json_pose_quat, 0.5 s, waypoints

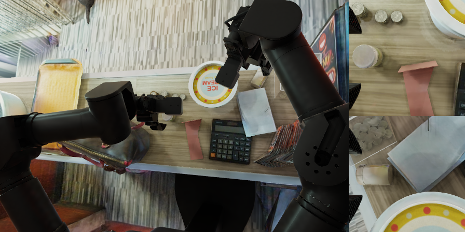R 558 -249 113, -6 -19 -98, 47 86 -20, 56. L 407 78 105, 1 -1 -100, -100 0 -1, 69. Camera 306 -204 844, 12 30 -95, 3 -95 -30
{"right": {"position": [0.558, -0.249, 0.113], "rotation": [0.006, -0.247, -0.964, 0.100], "gripper": 0.056}, "left": {"position": [0.407, 0.078, 0.105], "rotation": [0.003, 0.708, -0.707, 0.006], "gripper": 0.069}}

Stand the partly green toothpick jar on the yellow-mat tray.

{"right": {"position": [0.555, -0.248, 0.106], "rotation": [0.011, -0.240, -0.965, 0.105], "gripper": 0.055}, "left": {"position": [0.407, 0.080, 0.102], "rotation": [0.000, 0.706, -0.708, -0.001]}}
